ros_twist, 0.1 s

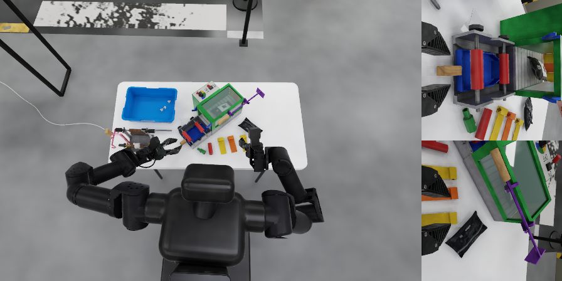R 392 -184 203, 63 13 -76, 19 -98 -1, 41. L 402 205 47, 55 -62 -56, -75 -67 0, 44. Camera -40 -22 1294, 36 2 -93, 6 -100 0

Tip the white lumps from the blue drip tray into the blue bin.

right_twist: {linear: {x: -0.061, y: 0.189, z: -0.155}, angular: {x: 0.05, y: 0.05, z: 0.05}}
right_gripper: {position: 0.040}
left_twist: {linear: {x: -0.030, y: 0.116, z: 0.204}, angular: {x: 0.74, y: 0.34, z: -0.48}}
left_gripper: {position: 0.022}
